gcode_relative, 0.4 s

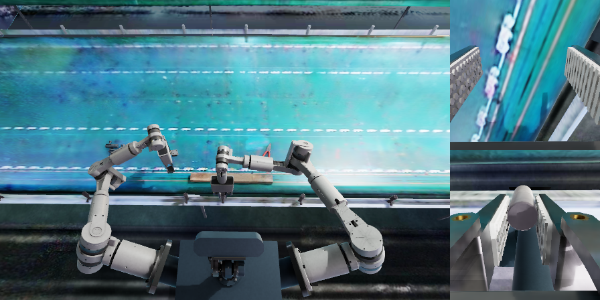R 311 32 49, 0 0 -100, 0 -100 0, 19. L 443 292 104, 1 0 -100, -94 -34 -1, 62. Camera -82 0 1233, 48 2 -88, 2 -100 -1

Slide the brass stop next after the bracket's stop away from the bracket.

T1 G91 G1 X-0.4 Y-25.4 Z-1.7 A0.2 B-0.9 C0.3 S14.2
T2 G91 G1 X0.0 Y0.0 Z0.0 A0.0 B0.0 C0.0 S63.3
